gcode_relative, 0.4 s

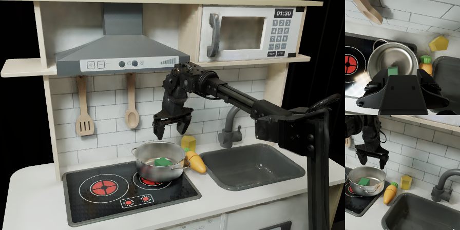R 399 58 170, 30 2 -95, 11 -99 1, 50. Camera -193 340 476, 83 -40 -38, -42 -91 3

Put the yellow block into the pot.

G91 G1 X32.5 Y-38.1 Z-17.1 A1.0 B-9.2 C-5.1 S50.2
